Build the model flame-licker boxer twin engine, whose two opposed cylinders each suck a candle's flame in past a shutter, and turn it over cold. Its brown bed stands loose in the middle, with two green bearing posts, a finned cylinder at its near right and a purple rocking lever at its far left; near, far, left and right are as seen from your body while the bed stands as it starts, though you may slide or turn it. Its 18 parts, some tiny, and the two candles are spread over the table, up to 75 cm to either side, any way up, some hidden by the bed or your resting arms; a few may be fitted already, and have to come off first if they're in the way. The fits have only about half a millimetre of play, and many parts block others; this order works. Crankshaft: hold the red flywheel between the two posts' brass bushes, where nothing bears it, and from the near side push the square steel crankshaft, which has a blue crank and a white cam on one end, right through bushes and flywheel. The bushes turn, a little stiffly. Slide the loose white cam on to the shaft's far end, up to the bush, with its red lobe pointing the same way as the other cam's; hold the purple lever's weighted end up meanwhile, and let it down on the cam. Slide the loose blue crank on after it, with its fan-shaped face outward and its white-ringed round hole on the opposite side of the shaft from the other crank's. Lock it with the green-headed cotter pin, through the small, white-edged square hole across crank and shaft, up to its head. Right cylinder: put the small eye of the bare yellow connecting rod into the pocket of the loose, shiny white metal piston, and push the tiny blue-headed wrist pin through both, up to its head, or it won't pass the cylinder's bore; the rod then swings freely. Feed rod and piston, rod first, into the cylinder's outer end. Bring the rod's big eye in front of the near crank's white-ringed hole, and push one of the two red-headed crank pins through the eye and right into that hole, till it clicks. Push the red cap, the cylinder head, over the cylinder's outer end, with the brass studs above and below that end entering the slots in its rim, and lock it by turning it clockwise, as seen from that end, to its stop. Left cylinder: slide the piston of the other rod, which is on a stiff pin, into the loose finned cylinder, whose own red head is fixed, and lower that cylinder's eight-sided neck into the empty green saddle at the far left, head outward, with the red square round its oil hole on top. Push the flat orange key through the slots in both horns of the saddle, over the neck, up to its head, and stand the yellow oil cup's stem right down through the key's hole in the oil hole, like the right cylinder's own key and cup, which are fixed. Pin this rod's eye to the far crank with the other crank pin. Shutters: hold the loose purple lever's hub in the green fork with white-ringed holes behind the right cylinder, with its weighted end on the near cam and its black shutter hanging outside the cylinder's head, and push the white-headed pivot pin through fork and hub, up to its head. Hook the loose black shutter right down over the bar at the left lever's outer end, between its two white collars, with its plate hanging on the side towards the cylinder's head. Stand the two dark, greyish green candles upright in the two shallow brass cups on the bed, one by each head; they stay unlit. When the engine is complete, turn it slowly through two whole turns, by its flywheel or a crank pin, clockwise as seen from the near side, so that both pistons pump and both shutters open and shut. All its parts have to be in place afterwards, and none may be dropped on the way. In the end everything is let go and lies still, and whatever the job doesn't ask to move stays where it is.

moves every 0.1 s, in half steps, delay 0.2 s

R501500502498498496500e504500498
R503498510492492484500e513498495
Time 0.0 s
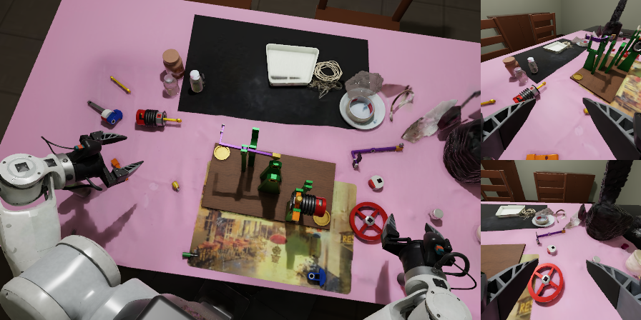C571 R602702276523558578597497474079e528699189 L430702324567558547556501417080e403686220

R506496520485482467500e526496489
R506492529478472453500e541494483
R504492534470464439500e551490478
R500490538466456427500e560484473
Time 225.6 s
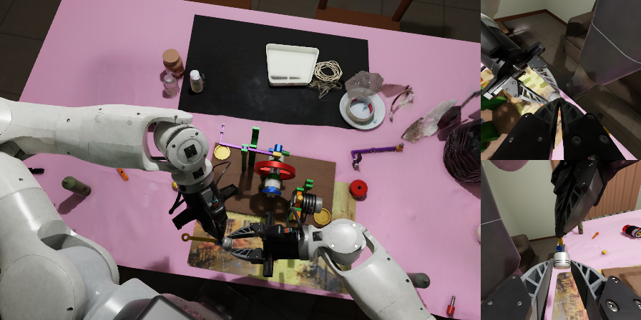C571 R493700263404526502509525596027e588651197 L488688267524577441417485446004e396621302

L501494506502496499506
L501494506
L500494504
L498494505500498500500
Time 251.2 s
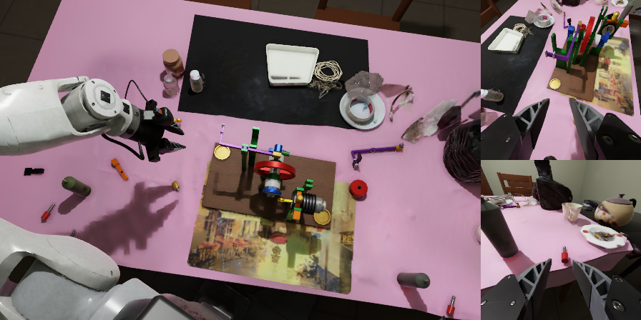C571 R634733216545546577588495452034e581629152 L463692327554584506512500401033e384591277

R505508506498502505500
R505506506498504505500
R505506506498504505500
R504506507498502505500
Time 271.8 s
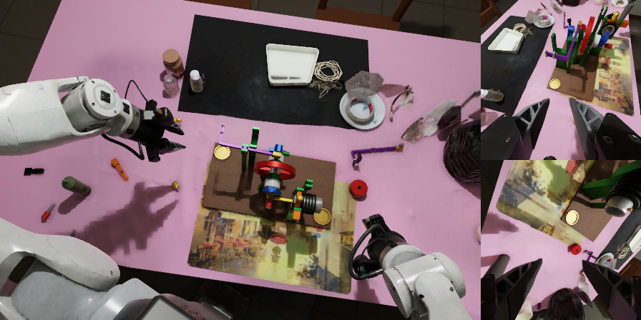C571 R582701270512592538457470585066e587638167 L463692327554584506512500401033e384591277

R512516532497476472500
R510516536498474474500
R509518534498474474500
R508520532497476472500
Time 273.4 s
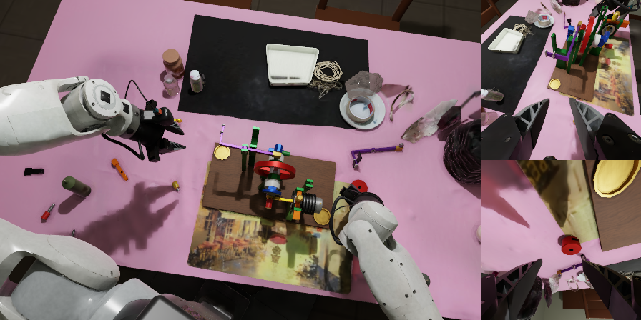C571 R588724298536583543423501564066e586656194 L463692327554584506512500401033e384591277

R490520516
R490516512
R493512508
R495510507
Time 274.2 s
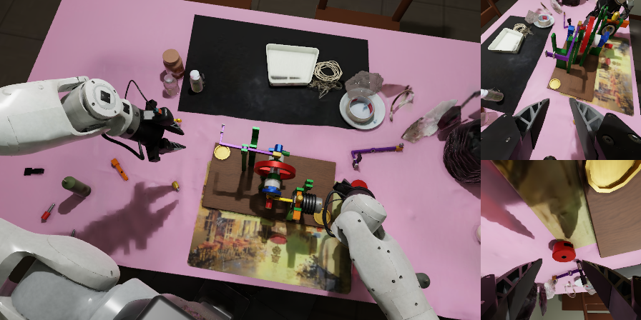C571 R586729302536583543423500564066e584659199 L463692327554584506512500401033e384591277

R497506504
R498504501
hold
hold
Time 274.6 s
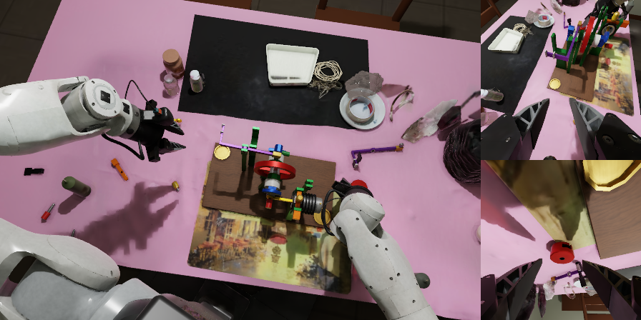C571 R586730303536583543423500564066e583660200 L463692327554584506512500401033e384591277

R500510504499500503494
R505516509499502503494
R507520512499504503500
R505520513499504503500
R507522512
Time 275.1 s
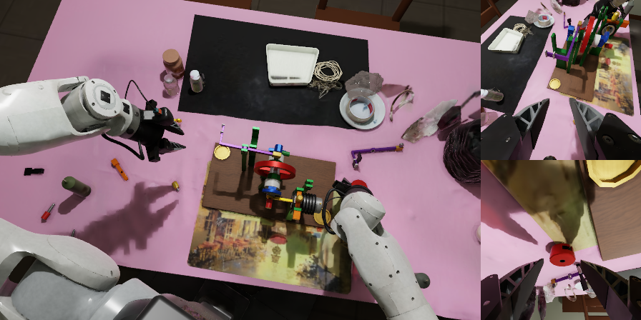C571 R587732304535584542423500564061e583661201 L463692327554584506512500401033e384591277

R507522512
R505516509
R502512508
R503508505
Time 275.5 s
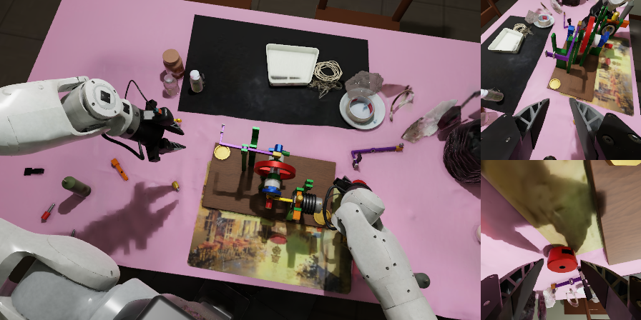C571 R588736306535584541424499565061e582662204 L463692327554584506512500401033e384591277

R502506504
hold
hold
R498500501498500501460
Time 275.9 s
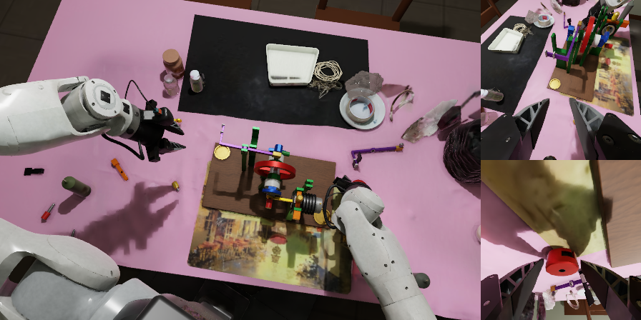C571 R589738307535584541424499565061e581662205 L463692327554584506512500401033e384591277

R500500500498500501460
R500498500500500500460
R500498500501500502460
R500498500500500500460
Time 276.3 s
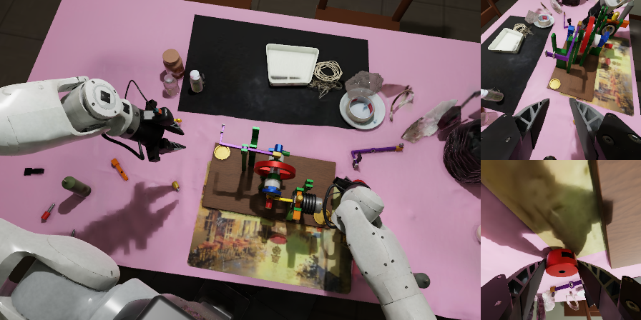C571 R589738307534585541424499565049e581663205 L463692327554584506512500401033e384591277

hold
hold
R502490499
R502484499
R503468501
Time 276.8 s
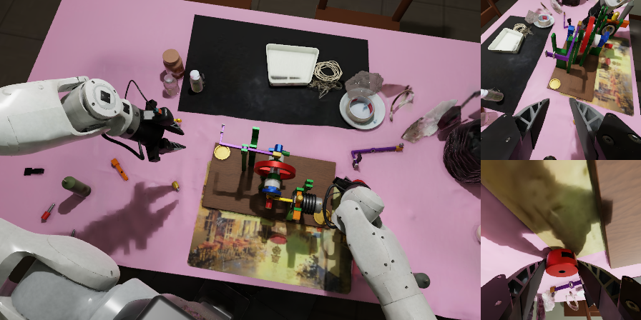C571 R588738307534585541424499565049e581662205 L463692327554584506512500401033e384591277

R505456502
R506466503
R506484503
R504496500
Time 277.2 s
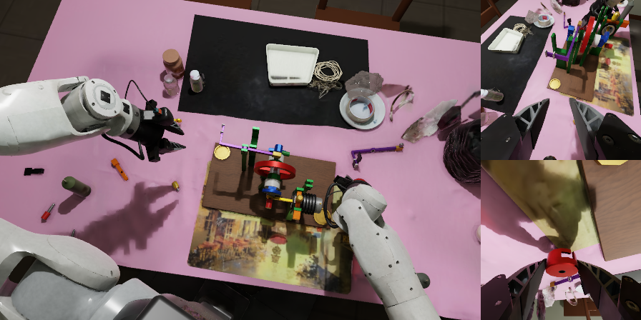C571 R588732307534585541424499565049e582661205 L463692327554584506512500401033e384591277

R503496501
R503496501
R503496501
R503496501
R503496501
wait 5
R499502498500502504490e501498497
R497504490498504513490e503496494
R495504482495504521490e507490487
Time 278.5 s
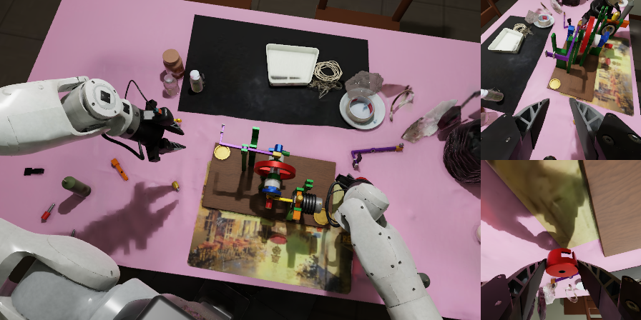C571 R588732307533585540425499566049e583660204 L463692327554584506512500401033e384591277

R492502477495506530490e511486483
R487494475496510536490e514482479
R483484475497512542490e515478476
R476472481499510546490e514478475
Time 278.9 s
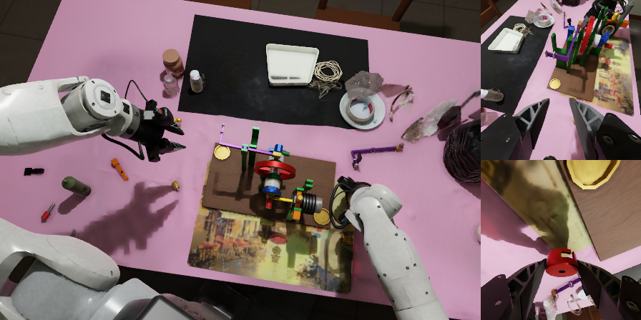C571 R585733303519591536428488568049e584658202 L463692327554584506512500401033e384591277

R476460485504510546490e513478473
R476452492505510545490e513478473
R479446495506510542490e510478477
R485446501509508534490e509482479
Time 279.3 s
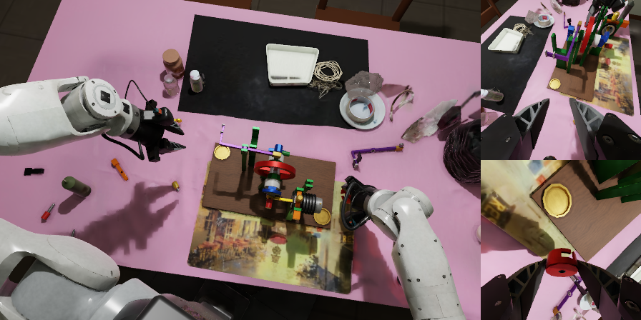C571 R577725299485592536443462573049e587654197 L463692327554584506512500401033e384591277

R490456503509506525490e507486483
R496472500506504515490e503492489
R500488500e501496497
hold
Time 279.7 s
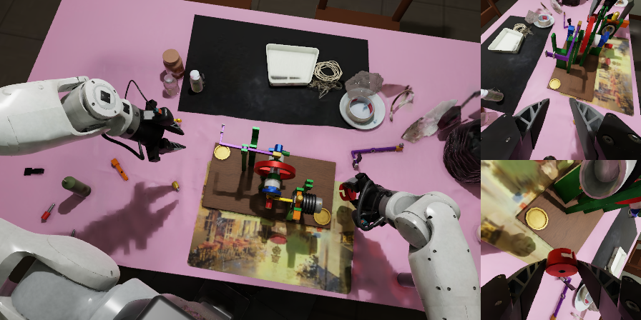C571 R574716299470586542455448573049e588651194 L463692327554584506512500401033e384591277

hold
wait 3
R496502497497500504490e500500500
R484506486496500514490e500502496
R469508476495500525490e499504489
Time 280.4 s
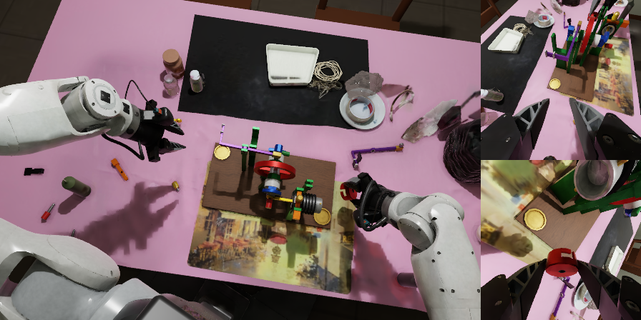C571 R574716299469585542456448573049e588650193 L463692327554584506512500401033e384591277

R456510464495502539490e499504480
R454506459495506546490e498506474
R456498455495508550490e499506471
R462486461497510554490e499504471
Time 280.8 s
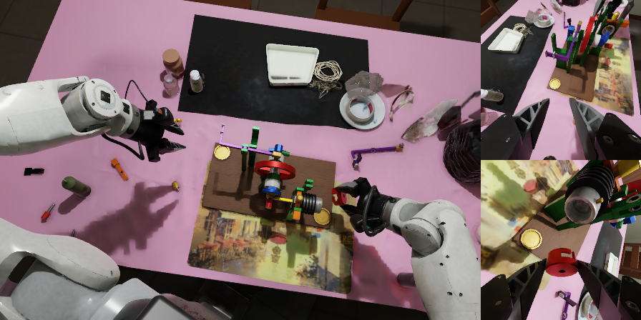C571 R564716294448575541471440575049e588651190 L463692327554584506512500401033e384591277

R473480467499512550490e497504472
R484476474501512545490e498504474
R494474480503512539490e498502479
R502480487502512530490e498500483
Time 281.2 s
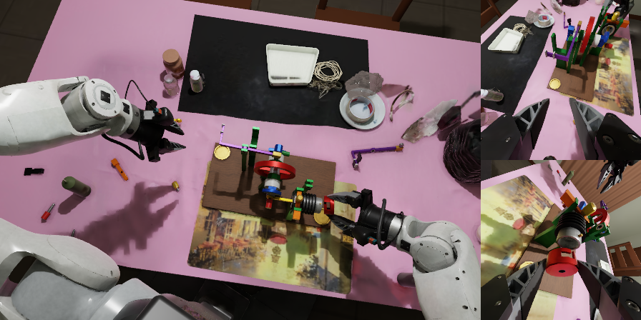C571 R557710288427551545500434575049e588651185 L463692327554584506512500401033e384591277

R504490491500508518490e499500489
R502500495499502507490e500502496
R500504496
R498504496
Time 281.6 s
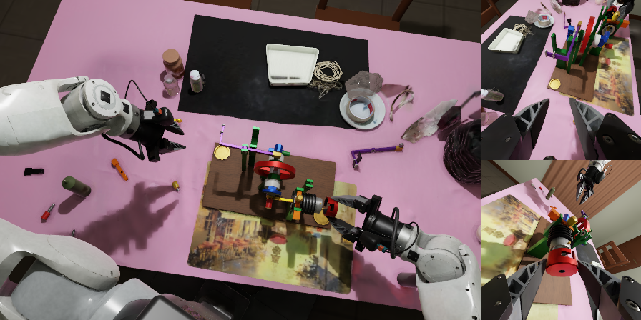C571 R557706287423540550514434574049e587652183 L463692327554584506512500401033e384591277

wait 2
R494502501
R489502501499502498490
R491502500
R493502499
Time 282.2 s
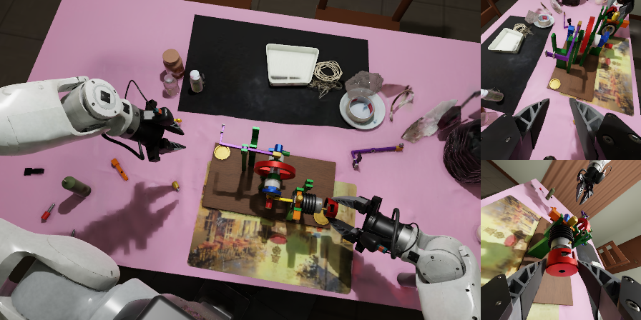C571 R557706287423540550514434574049e587652182 L463692327554584506512500401033e384591277

R494504501
R492502502
R496500500
hold
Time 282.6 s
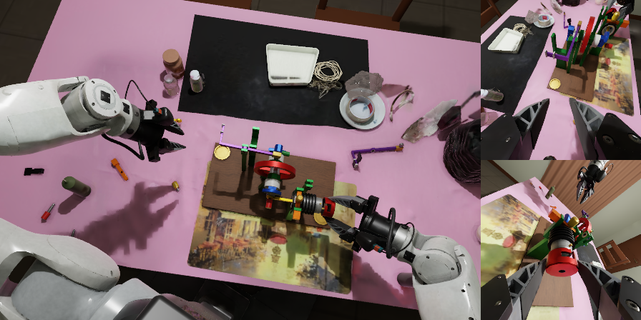C571 R555707287424540551514434574049e587652182 L463692327554584506512500401033e384591277

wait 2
R498502501
R496502500500502500490
R494500501
R491500500
R491500500
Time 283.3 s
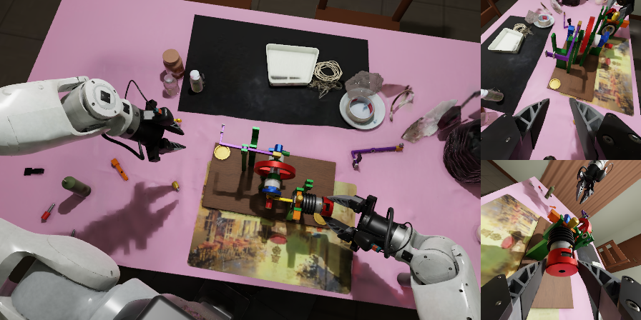C571 R554707287424540551515434574049e587652182 L463692327554584506512500401033e384591277

R489500501
R490500503
R489500501
R492500502
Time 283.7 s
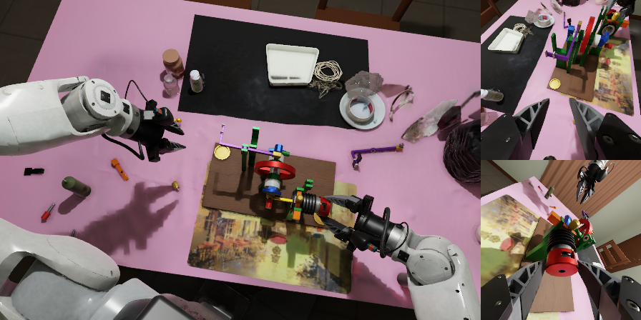C571 R553707287424540551515434574049e587652181 L463692327554584506512500401033e384591277

R492500502
R492500502
R492500502
R496500500
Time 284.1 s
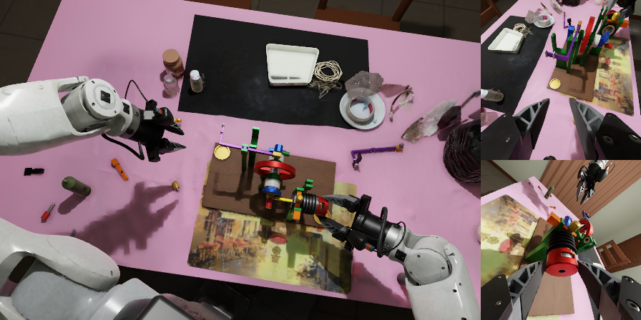C571 R551707288424540551515434574049e587652181 L463692327554584506512500401033e384591277

hold
hold
hold
R498500501490500503506
R498500501480500504500
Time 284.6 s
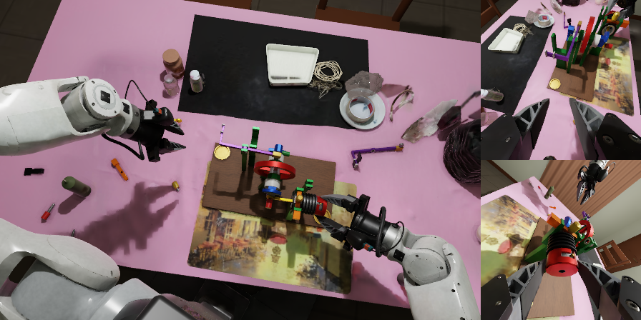C571 R551707288424540551515434574049e587652181 L463692327554584506512500401033e384591277

R498500501477498503500
R500500500477498503500
R500500500477498503500
R498500501477498503500
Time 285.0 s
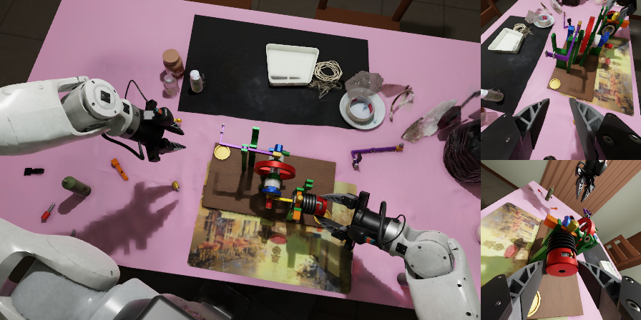C571 R551707287423545545518448583049e588651185 L463692327554584506512500401033e384591277

R498500501477498503500
R498500501477498503500
R498500501477498503500
R498500501475498504500
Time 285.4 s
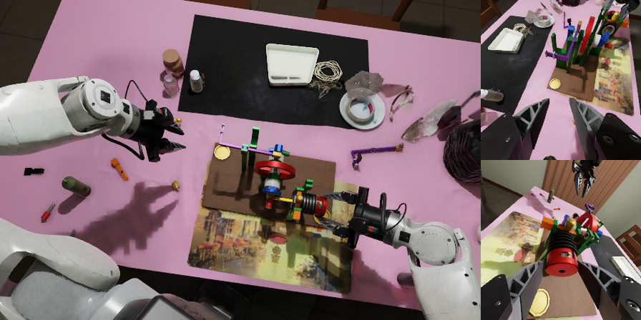C571 R551707287421550536519464591049e588651189 L463692327554584506512500401033e384591277

R500500500475498504500
R498500501478498505500
R498500501477498503500
R498500501477498503500
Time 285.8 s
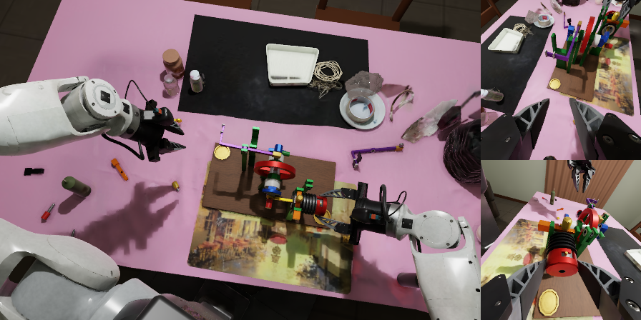C571 R551707287420553528519479596049e588651194 L463692327554584506512500401033e384591277

R498500501477498503500
R500500500475498504500
R498500501486498503500
Re503488510
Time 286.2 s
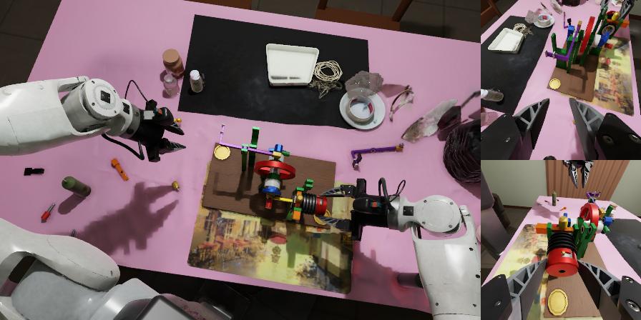C571 R551707287418554517519498598049e587651200 L463692327554584506512500401033e384591277

Re504488503
hold
hold
hold
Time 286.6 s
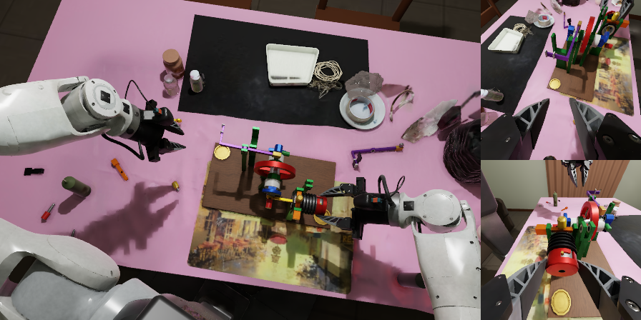C571 R551707287417554516519500598049e587650203 L463692327554584506512500401033e384591277

R500500500500500500514
R500500500500500500507
hold
hold
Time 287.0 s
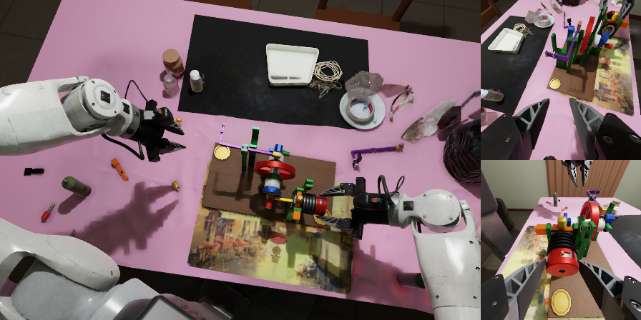C571 R551707287417554516519500598056e587650203 L463692327554584506512500401033e384591277

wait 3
R502498499
R506496499
R514492497
R520488496
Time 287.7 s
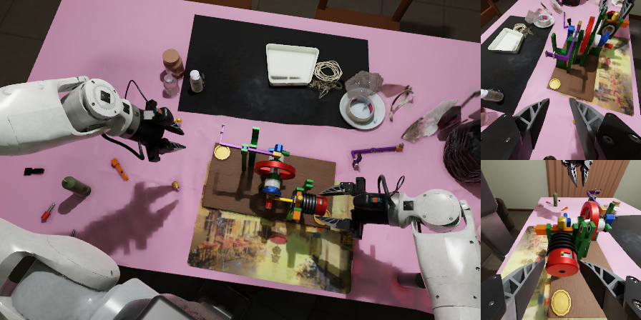C571 R551707287417554516519500598056e587649203 L463692327554584506512500401033e384591277

R525484496
R525484496e507474501
R517490498e505478502
R514494502
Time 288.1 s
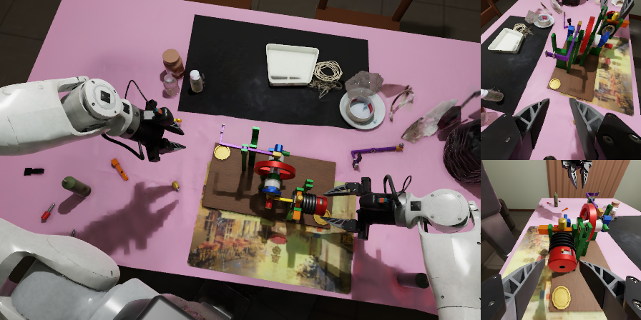C571 R553705286417553515518501598056e588648203 L463692327554584506512500401033e384591277

R507498501
R504500500
hold
hold
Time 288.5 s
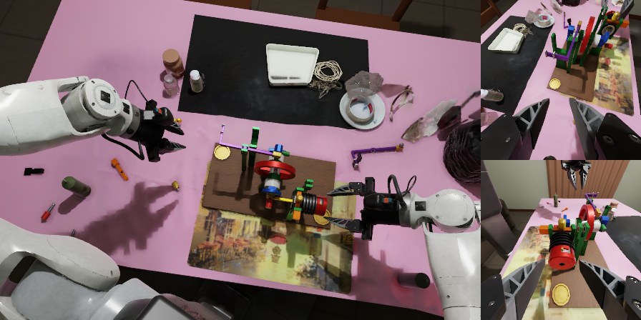C571 R555704286417554516519500598056e588645204 L463692327554584506512500401033e384591277

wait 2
R511498508497504495500e500492504
R536490531491512482500e503472519
R569476559486522469500e503446537
R597456578487528457500e502426546
R613438578488532452500e498416544
R608430568495532455500e496420531
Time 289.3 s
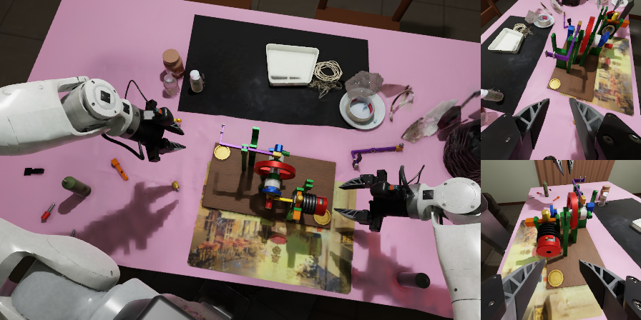C571 R565703292429567519531506595056e589639207 L463692327554584506512500401033e384591277

R573442545500520470500e496444518
R531468520502508487500e497474508
R506492508
hold
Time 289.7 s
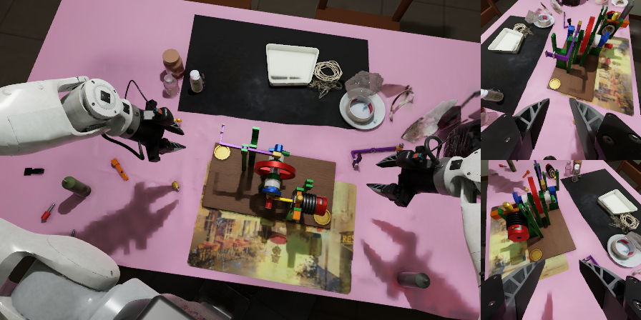C571 R584692303452584527549500587056e588627212 L463692327554584506512500401033e384591277

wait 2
L499500503e501498502
L496504514e506500508
L488508529499500503500e512500519
L482512543500502504500e518502526
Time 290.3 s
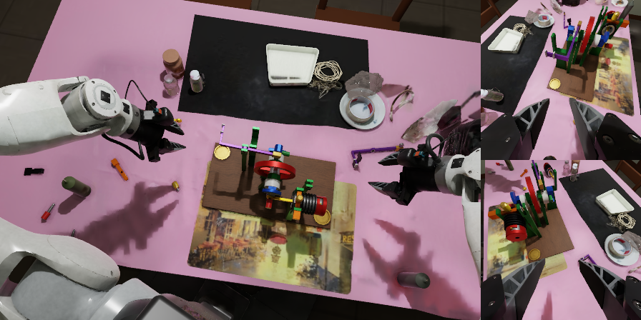C571 R583692303453584527549500587056e588626213 L463693328554584506512500401033e385591278

L479516554500504504500e523504535
L472524562498504505500e527508542
L468530569498504505500e531514547
L467534571499506507500e532520549
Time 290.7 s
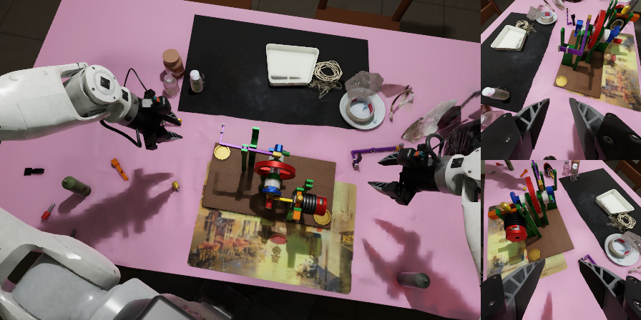C571 R583692304453584527549500587056e588626213 L460695336553585505509500400033e389592283

L465538570499508507500e533528550
L464542569498508505500e533536550
L457548563497508506500e533542550
L453552556497508506500e531548547
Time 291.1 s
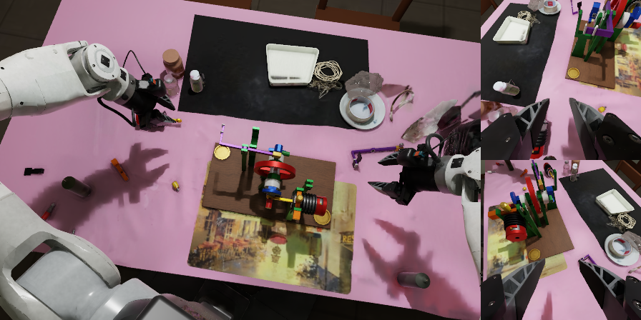C571 R583692304453584527549500587056e588626213 L453702352550587501503499400033e396598294

L450556551497508506500e529554541
L447558541495508507500e524558537
L442558532494508510500e521560532
L441556524496506509500e517558525
